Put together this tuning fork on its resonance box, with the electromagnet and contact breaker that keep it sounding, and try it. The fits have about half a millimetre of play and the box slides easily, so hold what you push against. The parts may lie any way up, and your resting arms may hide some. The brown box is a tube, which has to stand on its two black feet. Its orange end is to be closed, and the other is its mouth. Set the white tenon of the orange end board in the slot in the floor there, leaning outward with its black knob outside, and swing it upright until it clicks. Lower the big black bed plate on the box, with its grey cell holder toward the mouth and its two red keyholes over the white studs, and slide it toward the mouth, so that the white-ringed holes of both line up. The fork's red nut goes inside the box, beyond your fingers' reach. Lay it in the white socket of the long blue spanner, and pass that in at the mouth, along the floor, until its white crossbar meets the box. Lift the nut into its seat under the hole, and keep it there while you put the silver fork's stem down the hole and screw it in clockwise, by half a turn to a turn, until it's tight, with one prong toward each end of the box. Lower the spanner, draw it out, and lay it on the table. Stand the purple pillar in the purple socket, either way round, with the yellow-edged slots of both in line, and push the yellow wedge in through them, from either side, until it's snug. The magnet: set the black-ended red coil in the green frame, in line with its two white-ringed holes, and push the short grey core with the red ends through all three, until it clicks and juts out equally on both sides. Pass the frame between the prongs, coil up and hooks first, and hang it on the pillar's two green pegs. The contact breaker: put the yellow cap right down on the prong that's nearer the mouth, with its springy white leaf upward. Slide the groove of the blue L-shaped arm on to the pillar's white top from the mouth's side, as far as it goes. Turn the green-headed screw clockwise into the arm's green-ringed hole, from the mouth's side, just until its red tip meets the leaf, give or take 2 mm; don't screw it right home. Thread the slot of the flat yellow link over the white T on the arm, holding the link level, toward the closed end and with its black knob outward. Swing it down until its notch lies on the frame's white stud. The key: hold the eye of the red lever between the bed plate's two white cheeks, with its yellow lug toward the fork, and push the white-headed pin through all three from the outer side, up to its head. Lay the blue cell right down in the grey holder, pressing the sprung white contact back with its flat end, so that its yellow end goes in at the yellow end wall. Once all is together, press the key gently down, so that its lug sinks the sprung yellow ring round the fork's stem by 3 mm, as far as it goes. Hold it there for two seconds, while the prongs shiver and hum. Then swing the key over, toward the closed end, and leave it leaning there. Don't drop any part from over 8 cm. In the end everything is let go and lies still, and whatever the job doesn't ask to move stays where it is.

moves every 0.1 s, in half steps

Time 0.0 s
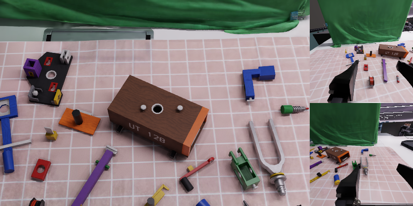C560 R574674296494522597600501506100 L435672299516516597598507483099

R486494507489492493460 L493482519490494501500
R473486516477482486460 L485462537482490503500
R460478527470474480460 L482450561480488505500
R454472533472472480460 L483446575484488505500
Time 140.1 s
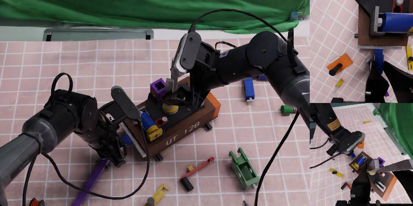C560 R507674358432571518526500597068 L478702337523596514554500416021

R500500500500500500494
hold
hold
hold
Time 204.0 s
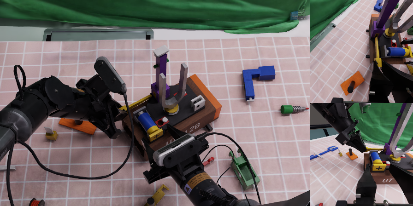C560 R500694341449527582585500553057 L481692354551579533553501415013

R498496502
R498498500
hold
R500498500500500500494
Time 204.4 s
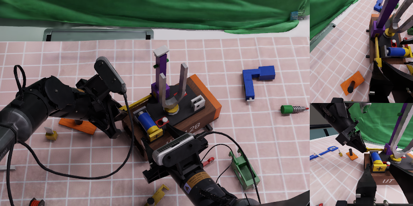C560 R499694341449527581585500553056 L481692354551579533553501415013

R500498500500500500494
R500498500500500500489
R500498500500500500489
R500498500500500500489
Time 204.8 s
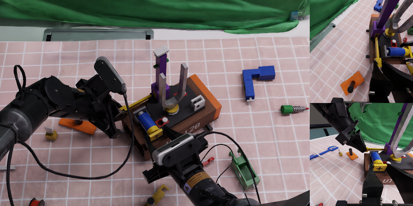C560 R499694341449527581585500553041 L481692354551579533553501415013

R500498500502500500489
R500498500502500500489
R500496500500500502489
R500496500500500502489
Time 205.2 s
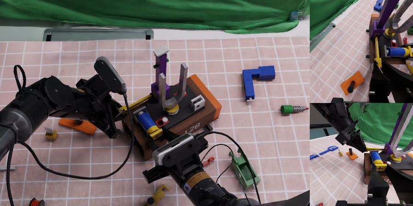C560 R499694341449527581585500553031 L481692354551579533553501415013

R500498500500500500494
R500498500502500500494
R500498500502500500494
R500498500500500502505
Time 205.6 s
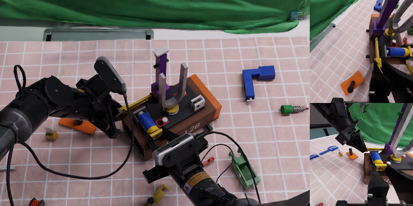C560 R499694341449527581585500553031 L481692354551579533553501415013

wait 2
L506500502
L510498503502500498490
L510498503
L508498503
